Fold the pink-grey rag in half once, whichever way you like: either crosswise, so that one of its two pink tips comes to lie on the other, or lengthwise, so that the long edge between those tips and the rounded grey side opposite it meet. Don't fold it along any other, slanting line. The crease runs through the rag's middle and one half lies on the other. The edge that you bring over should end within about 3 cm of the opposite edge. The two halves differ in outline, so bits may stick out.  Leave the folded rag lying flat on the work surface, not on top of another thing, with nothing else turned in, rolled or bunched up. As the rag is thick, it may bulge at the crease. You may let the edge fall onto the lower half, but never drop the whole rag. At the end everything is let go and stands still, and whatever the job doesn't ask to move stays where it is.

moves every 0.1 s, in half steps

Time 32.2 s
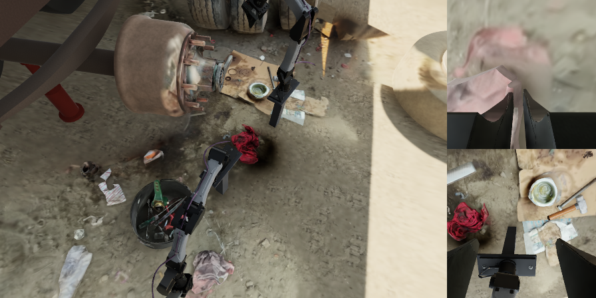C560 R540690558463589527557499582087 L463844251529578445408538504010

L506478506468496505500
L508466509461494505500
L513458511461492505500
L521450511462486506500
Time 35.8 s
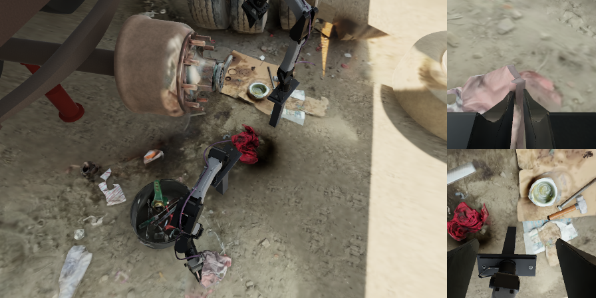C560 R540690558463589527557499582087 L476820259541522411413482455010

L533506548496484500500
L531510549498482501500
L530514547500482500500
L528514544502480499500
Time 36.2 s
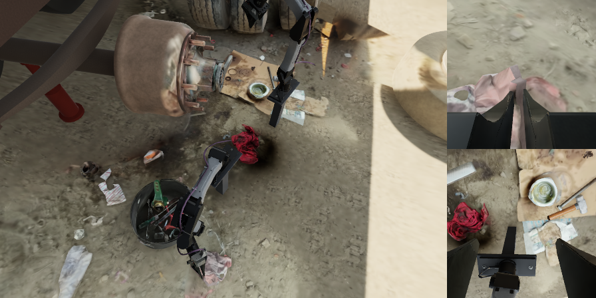C560 R540690558463589527557499582087 L480818262547518414417477449010

L525512541502482499500
L520512542502484499500
L517510541500484500500
L516506539498484501500
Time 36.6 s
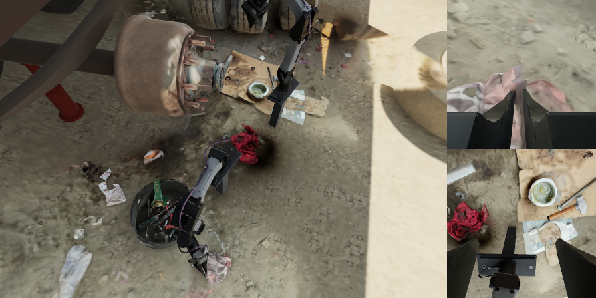C560 R540690558463589527557499582087 L482817265554517417421475444010

L513508534500488500500
L511510531503492498500
L508510525503496498500
L504510523505496497500
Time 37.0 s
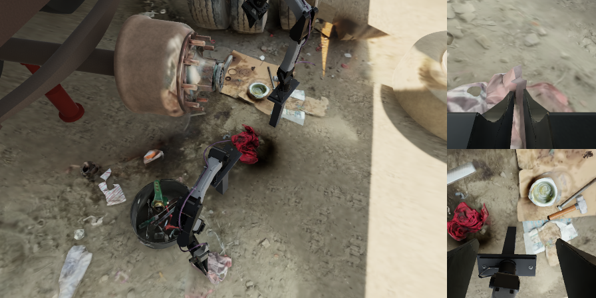C560 R540690558463589527557499582087 L483817266556516419423474442010

L503510521505498497500
L503512521505498497500
L501510518
L500510516
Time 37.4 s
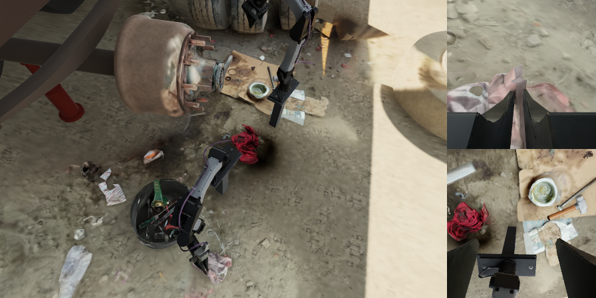C560 R540690558463589527557499582087 L484817267557516420424474441010

L498508513
L497508511
L493508509
L492508507
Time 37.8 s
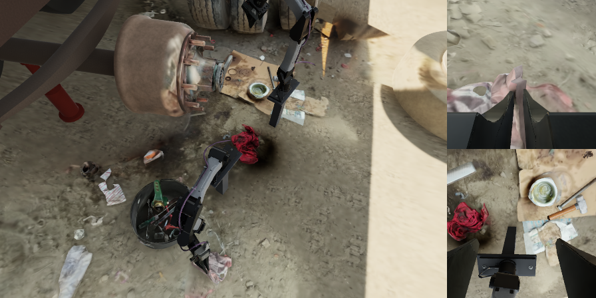C560 R540690558463589527557499582087 L485817268558516420425474440010

L491506505
L491506505
L491506505
L493506504
L493506504
L493506504
L493506504
L493506504
L493506504
L493506504
L495506503
L495504503
L495504503
L495504503
L496504505
L495504503
L496504505
L496504505
L496504505
L496504505
L498504504
L511490514497494514500
L525476527491484528500
L542476543485478541500
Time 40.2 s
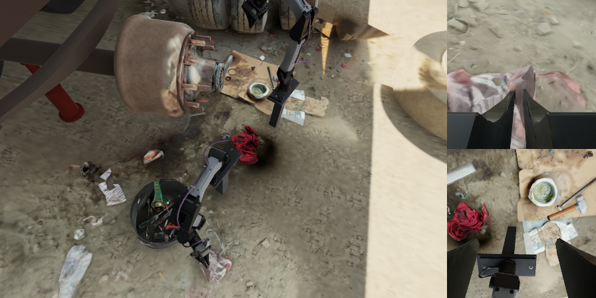C560 R540690558463589527557499582087 L483820277556524420424476440010

L560466530472468551500
L594466505463458559500
L602474495459456564500
L585474479462462550500
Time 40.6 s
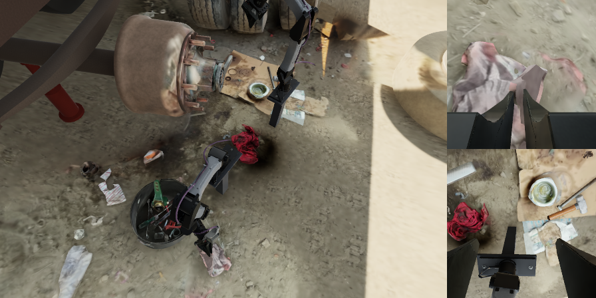C560 R540690558463589527557499582087 L488822287555533424437458435010

L578490479467464546500
L572500480472466542500
L580510490475466540500
L576502487479468531500
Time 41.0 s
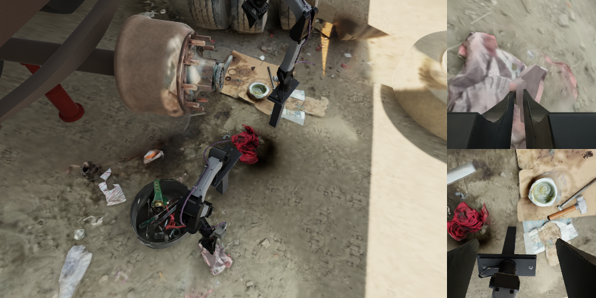C560 R540690558463589527557499582087 L491825290554539425450443434010

L571502483481470527500
L568504481484472524500
L569506482485472521500
L569506482487474517500
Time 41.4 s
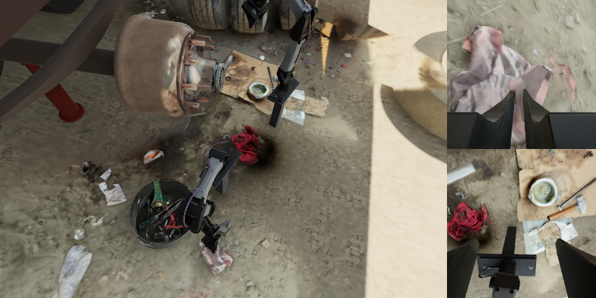C560 R540690558463589527557499582087 L493827292553543427459437434010

L566504482486474515500
L565504480488476514500
L565504480488476514500
L564504478489478513500
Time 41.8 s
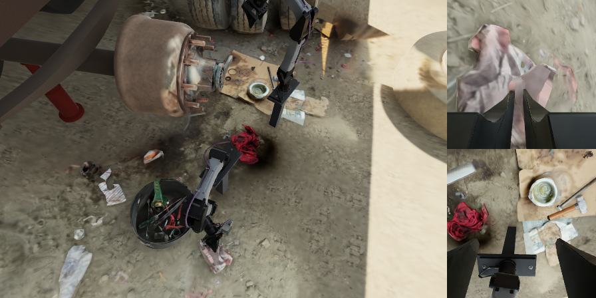C560 R540690558463589527557499582087 L494830293552546428465434433010

L560500476488478512500
L558494472488480507500
L555490472489480504500
L557490471490480503500
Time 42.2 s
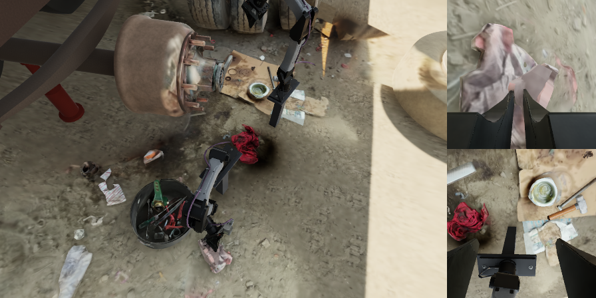C560 R540690558463589527557499582087 L495831294551547428468433433010

L557490471490480503500
L557490471489480502500
L554488473491482501500
L543488479493484500500
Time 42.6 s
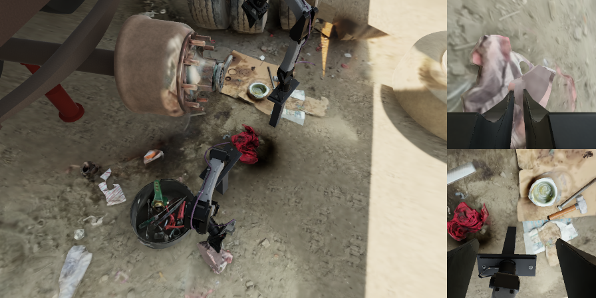C560 R540690558463589527557499582087 L498831293553547430471432432010

L530488484493488500500
L515490486495494499500
L508490490495496499500
L506492494
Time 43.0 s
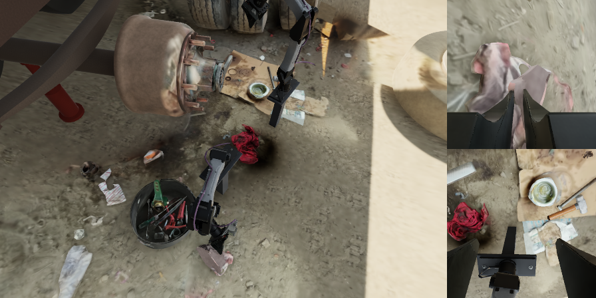C560 R540690558463589527557499582087 L501830291556546431474431433010

L505494497
L503496498
L502496496
hold
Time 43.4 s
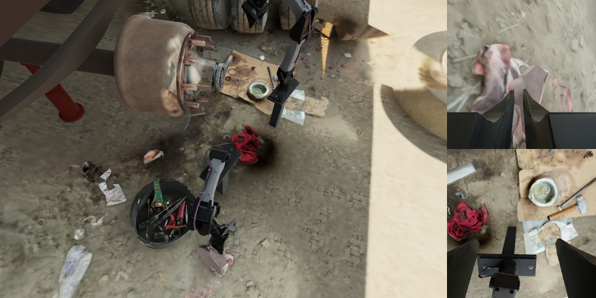C560 R540690558463589527557499582087 L502830291557545431474431433010

hold
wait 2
L506504506501498506500
L511510514502494511500
L508510514502496511518
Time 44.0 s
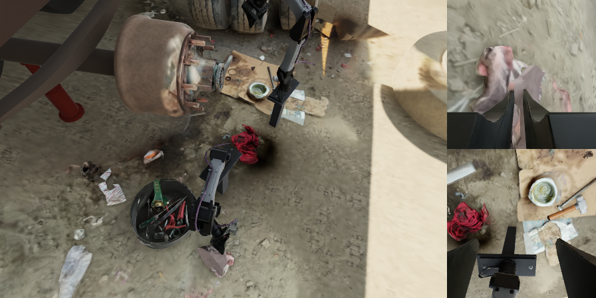C560 R540690558463589527557499582087 L503830291558545432476430433013

L499510510501498509518
L494510510501502506511
L494510510503502505500
L494510510503502505500
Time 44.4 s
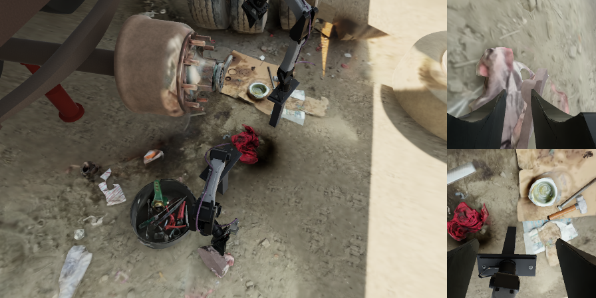C560 R540690558463589527557499582087 L504830291558545432478429433027

L494510510503502505500
L512498523505496504500
L531486537507490503500
L551470539505484501500
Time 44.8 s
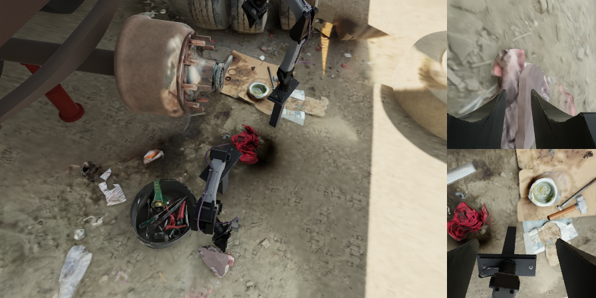C560 R540690558463589527557499582087 L507831297559549436481432429027

L560452522501480502500
L564440502494478501500
L568438497491476501500
L571442502493476500500
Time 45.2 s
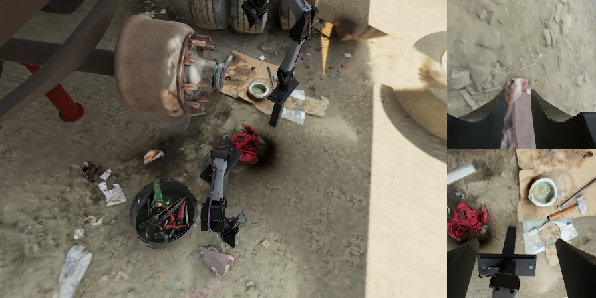C560 R540690558463589527557499582087 L519824300567550445491432427027

L547458500494484501500
L547456497493484500500
L556454499495482499500
L567448502495478499500
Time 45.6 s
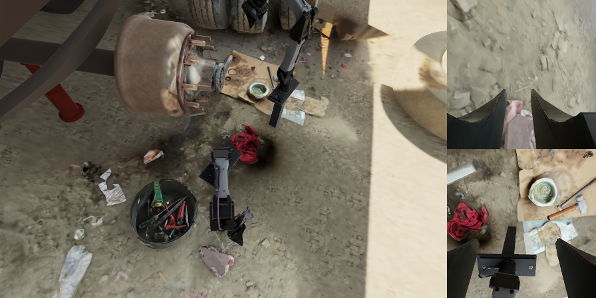C560 R540690558463589527557499582087 L528818302573549452500431428027

L553456499495484499500
L542464500497488499500
L536470502500490500500
L535470500500490500500
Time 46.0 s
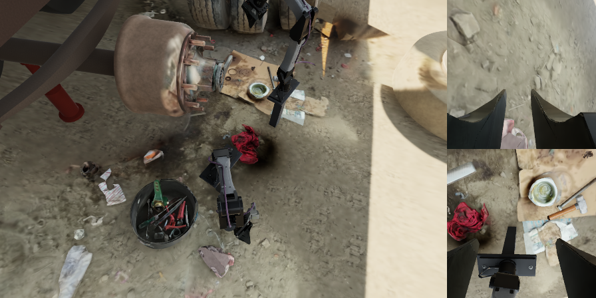C560 R540690558463589527557499582087 L535815303577549458506430429027

L530470496499492498500
L524474497499494498500
L520478498
L518480499501496497500
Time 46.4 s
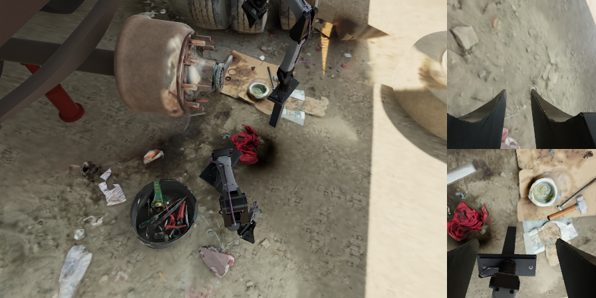C560 R540690558463589527557499582087 L540812304579548462510429430027

L515480498
L515480498501496497500
L518478499
L514482496
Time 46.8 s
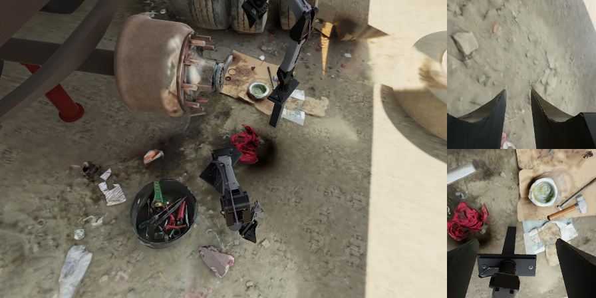C560 R540690558463589527557499582087 L542811304580548464511429431027

L509484495
L503486493
L500486493
L501486495
L501488495
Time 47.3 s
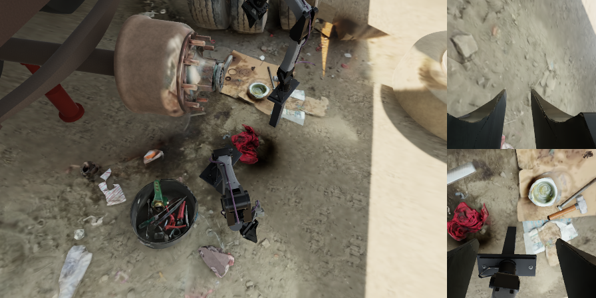C560 R540690558463589527557499582087 L543810304580548464511429431027

L501490495
L501494497
hold
hold
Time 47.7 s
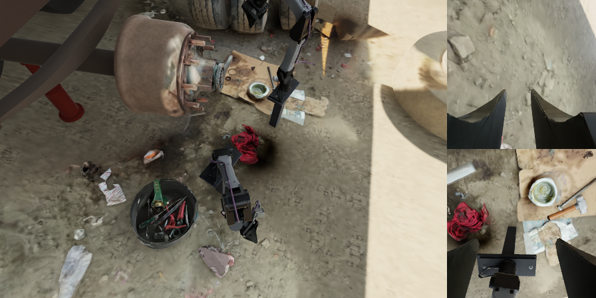C560 R540690558463589527557499582087 L543809304580547464510429430027

hold
hold
hold
hold
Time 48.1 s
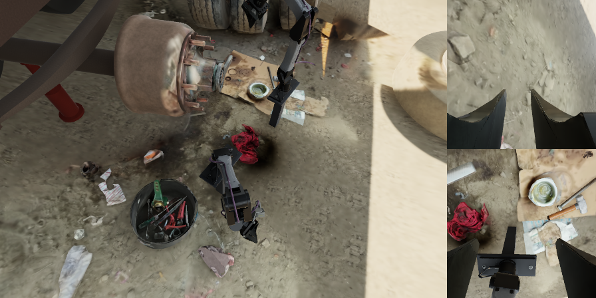C560 R540690558463589527557499582087 L543809304580547464510429430027

hold
hold
hold
hold
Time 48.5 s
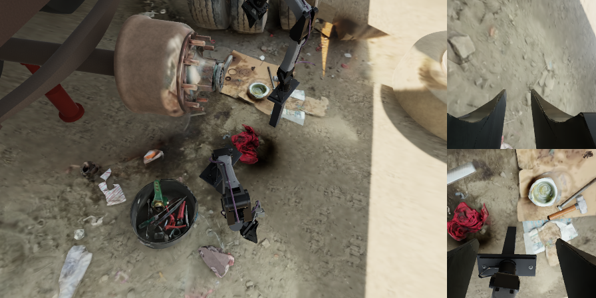C560 R540690558463589527557499582087 L543809304580547464510429430027

hold
hold
hold
hold
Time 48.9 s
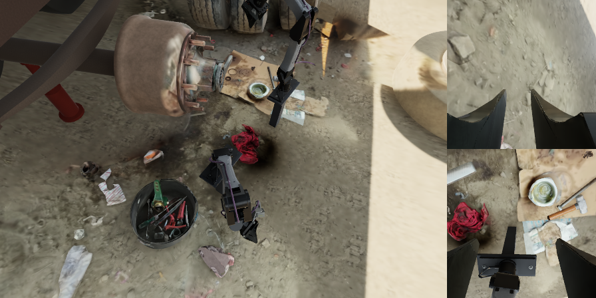C560 R540690558463589527557499582087 L543809304580547464510429430027

done
